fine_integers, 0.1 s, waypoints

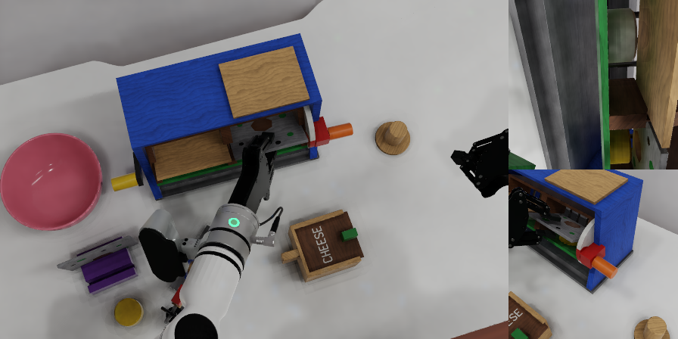R 340 -268 173, 51 43 -74, 65 -76 0, 0. L 445 -39 120, 72 -52 -46, 53 -2 85, 25. Camera 179 64 947, 28 -9 -96, -30 -95 0
33967,-26788,17268,-25555,-9357,-9842,0,44539,-3912,11957,16862,12085,3917,2537

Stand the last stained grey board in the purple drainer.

34044,-26748,17226,-25520,-9392,-9857,0,44880,-4351,11860,16871,12061,3878,0
